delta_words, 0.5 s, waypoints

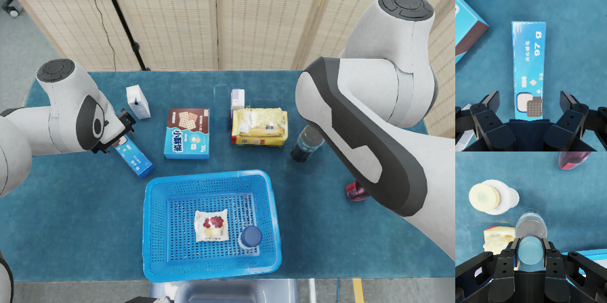R 234 589 305, 0 100 0, -2 0 -100, 27. L -318 755 326, 0 100 -1, -72 -1 -70, 79. Camera 854, 1 93 36, 100 -1 0

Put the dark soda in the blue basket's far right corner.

R up 6 away 3 ccw 1 close 27 L right 1 up 1 away 1 tipaway 1 close 1
